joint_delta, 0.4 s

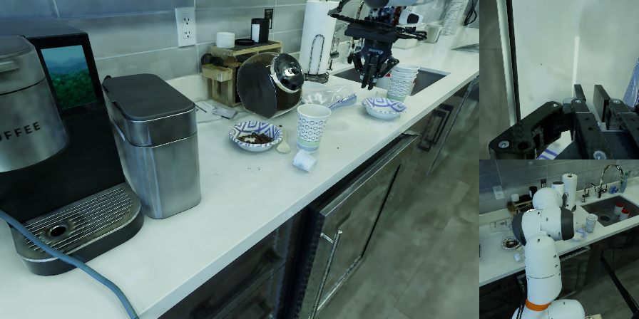R joints -3 26 -14 -94 5 120 56, 654 -180 136, 0 -3 -100, 96 27 -1, 18. Camera 91 566 404, 74 -40 -55, -46 -89 2

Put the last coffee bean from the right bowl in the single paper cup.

R447597480631549448572501
